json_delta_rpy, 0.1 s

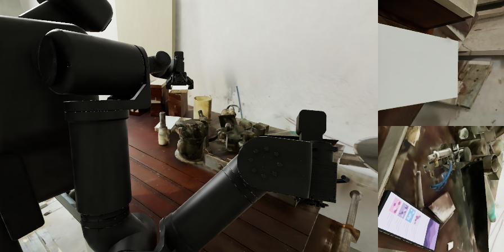R 380 -447 121, 75 30 -58, 38 -92 1, 95. L 760 305 165, 57 51 -65, 66 -75 0, 92. Camera -168 -558 478, 70 60 -39, 65 -76 0

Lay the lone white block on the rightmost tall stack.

{"left": {"position": {"x": -0.1, "y": -0.2, "z": -1.2}, "rotation": {"roll": -0.2, "pitch": 0.0, "yaw": 0.2}, "grip": 1.00}}
